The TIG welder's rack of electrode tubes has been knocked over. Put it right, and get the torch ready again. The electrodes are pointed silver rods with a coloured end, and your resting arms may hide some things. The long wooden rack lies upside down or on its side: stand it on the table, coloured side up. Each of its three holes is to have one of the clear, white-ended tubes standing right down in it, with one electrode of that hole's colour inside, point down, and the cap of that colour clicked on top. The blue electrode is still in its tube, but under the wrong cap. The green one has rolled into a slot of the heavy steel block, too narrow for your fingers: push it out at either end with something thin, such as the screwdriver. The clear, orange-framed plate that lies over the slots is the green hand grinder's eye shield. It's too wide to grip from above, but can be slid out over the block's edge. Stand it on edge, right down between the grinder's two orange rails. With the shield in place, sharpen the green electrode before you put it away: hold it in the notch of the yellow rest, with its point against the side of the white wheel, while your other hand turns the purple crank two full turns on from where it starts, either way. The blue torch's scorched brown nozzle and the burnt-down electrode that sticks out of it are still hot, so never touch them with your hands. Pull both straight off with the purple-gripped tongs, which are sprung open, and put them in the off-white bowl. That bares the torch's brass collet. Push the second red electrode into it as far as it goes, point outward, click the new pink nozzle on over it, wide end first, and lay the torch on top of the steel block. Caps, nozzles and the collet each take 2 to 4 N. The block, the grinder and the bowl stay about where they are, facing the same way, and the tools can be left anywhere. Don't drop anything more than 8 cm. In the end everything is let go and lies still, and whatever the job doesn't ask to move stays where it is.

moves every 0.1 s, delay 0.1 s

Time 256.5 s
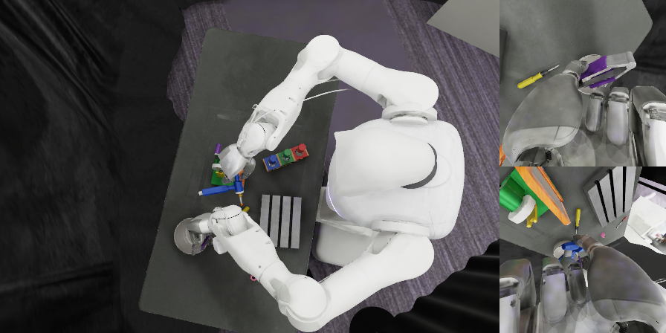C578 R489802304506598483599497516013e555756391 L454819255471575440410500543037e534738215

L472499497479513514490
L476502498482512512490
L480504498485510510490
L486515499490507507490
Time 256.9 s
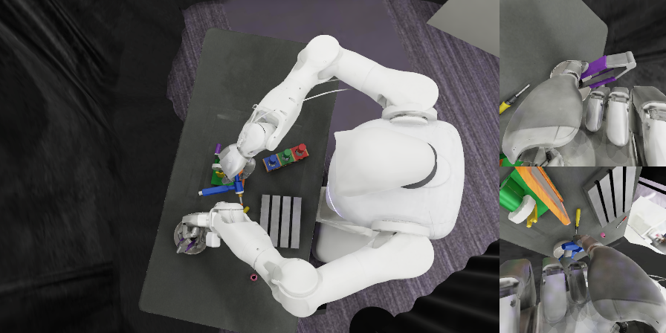C578 R489802304506598483599497516013e555756391 L444819253449550430419499558037e530739224

L491525499494504504490
L497527500497502502490
L500525502
L500519501
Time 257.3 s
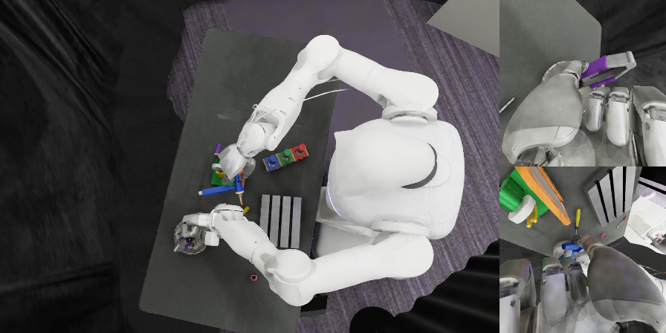C578 R489802304506598483599497516013e555756391 L439829252441538429423500564037e528747230

L500514501
L500507501
hold
hold
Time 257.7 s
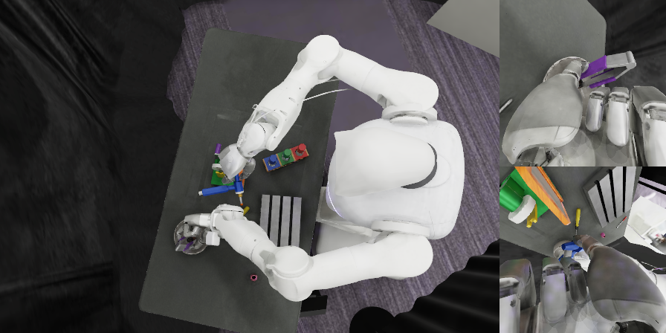C578 R489802304506598483599497516013e555756391 L439834252441538429423500564037e528751232

hold
L500500500500500500514
L500500500500500500510
L500500500500500500507
hold
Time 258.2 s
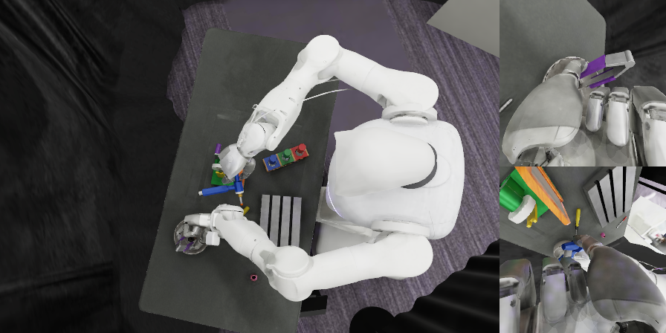C578 R489802304506598483599497516013e555756391 L439834252441538429423500564040e528751232

hold
hold
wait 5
L498491498
L496483495
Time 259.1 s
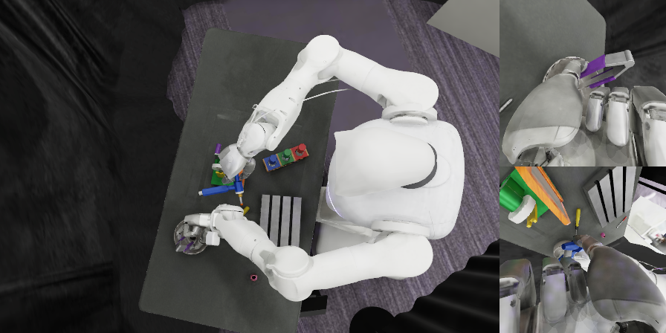C578 R489802304506598483599497516013e555756391 L439833253441538429423500564041e528750231

L496470494
L497462495
L501465496503498498500
L507472498506496496500
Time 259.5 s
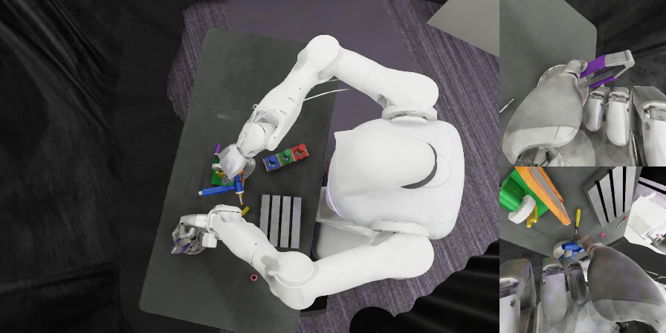C578 R489802304506598483599497516013e555756391 L438822251441538429423500564041e529742228

L516485501512492492500
L523496503517488489500
L528500504520486486500
L532502505523486485500
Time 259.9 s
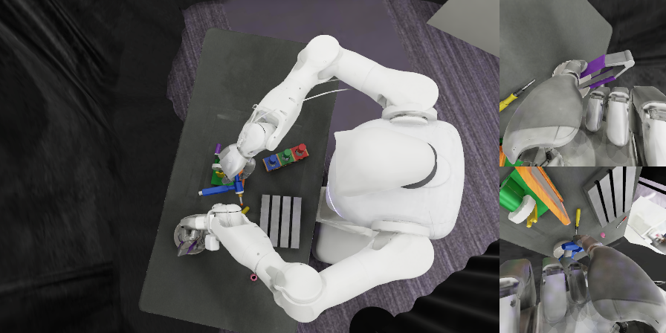C578 R489802304506598483599497516013e555756391 L446816252458561433415499552041e532736220

L532502504523486485500
L532502504523485484500
L533502505523485484500
L533503505523486485500
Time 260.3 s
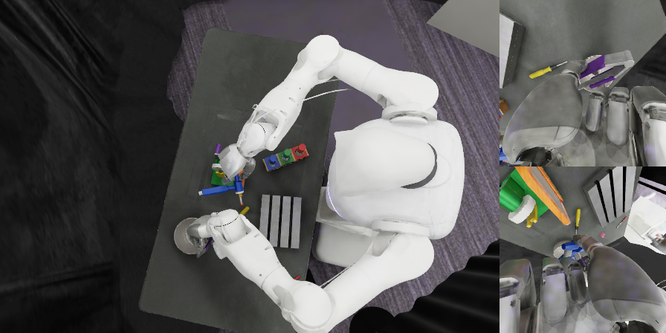C578 R489802304506598483599497516013e555756391 L461816255489588454406505532041e537737209

L532503505523485485500
L532503504523485484500
L533503504523486484500
L533503505523485485500
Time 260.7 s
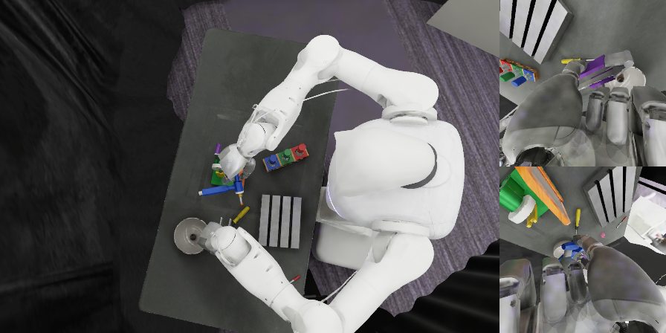C578 R489802304506598483599497516013e555756391 L474818257516598484403518517041e543740200

L531503505523485485500
L529503504522486486500
L526502504518489488500
L522501504515490490500
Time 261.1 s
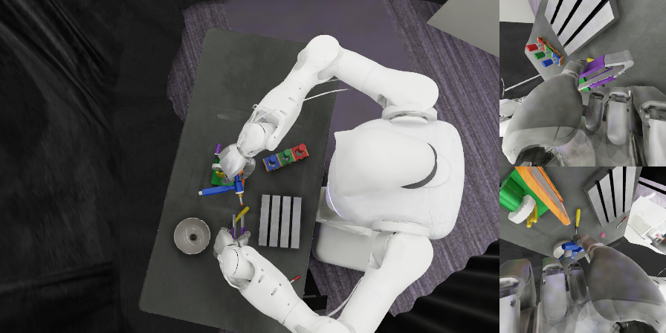C578 R489802304506598483599497516013e555756391 L488819260537590524407536505041e552745191

L514499509511493493500
L508497513508496495500
L502495514504498498500
L499495512
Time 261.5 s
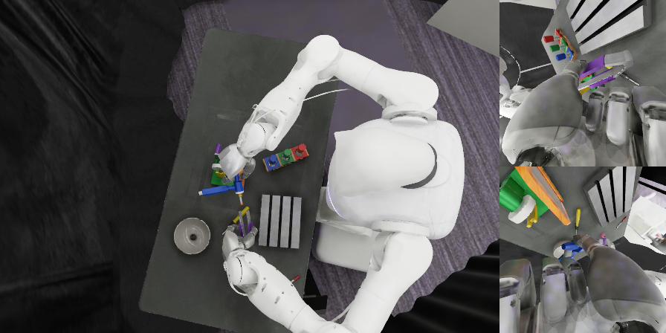C578 R489802304506598483599497516013e555756391 L494819264543579544412547503041e556747187

L499497507
L499499502
hold
hold
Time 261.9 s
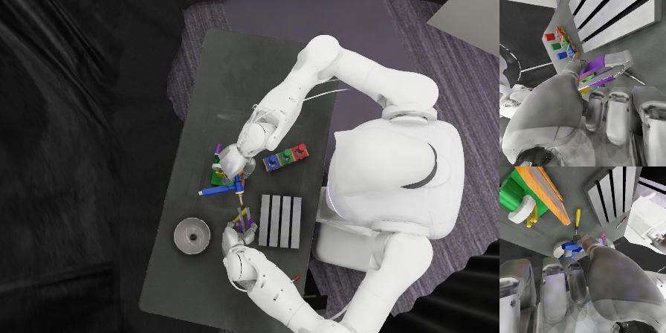C578 R489802304506598483599497516013e555756391 L494818266543579544412547503041e555747188

hold
L500501505
L500502509
L500500511500499501500
L499497512
L498496511
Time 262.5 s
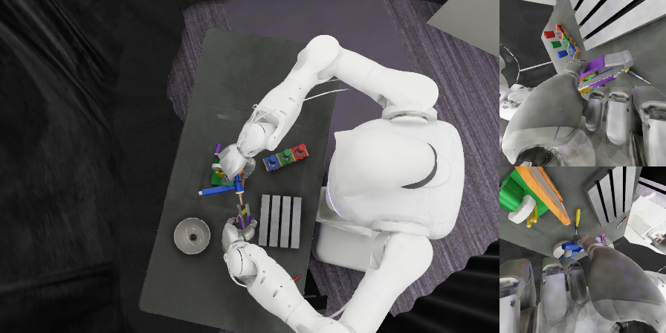C578 R489802304506598483599497516013e555756391 L494818270542579544411546502041e554747190

L498495512
L498495511
L498496509
L499498505
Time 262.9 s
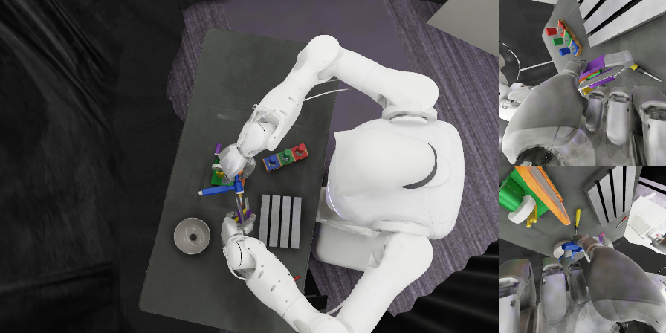C578 R489802304506598483599497516013e555756391 L493816275542579544411546502041e551746192

hold
hold
hold
L500499500500500500460
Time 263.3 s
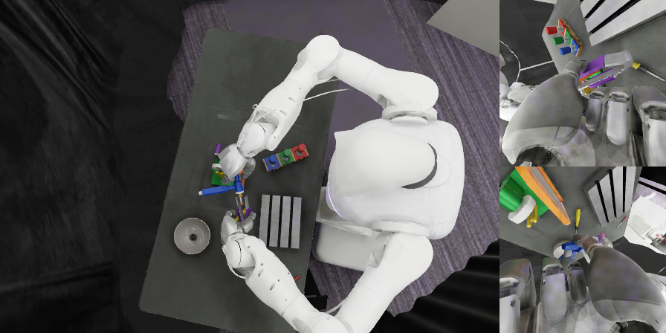C578 R489802304506598483599497516013e555756391 L493816276542579544411546502041e551746192

L500499500500500500460
L500500500501501500476
L500500500501501500476
L501500500500500499476
